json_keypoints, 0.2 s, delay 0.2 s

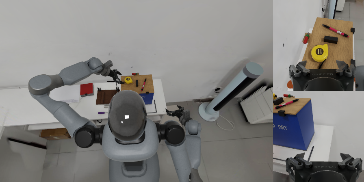R 291 -334 199, 76 24 -60, 27 -96 -5, 102. L 510 61 319, 15 -58 -80, -97 -24 -1, 88. Camera -182 -24 1323, 49 -2 -87, -4 -100 0
{"right": {"points": [199.4, -362.4, 271.1, 275.1, -275.1, 202.0, 307.4, -392.4, 196.5]}, "left": {"points": [491.3, 130.2, 415.2, 457.5, 47.9, 318.2, 562.2, 74.1, 319.6]}}

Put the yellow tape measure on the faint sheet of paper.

{"left": {"points": [499.1, 115.0, 409.4, 464.3, 34.4, 311.6, 568.6, 59.1, 312.9]}}
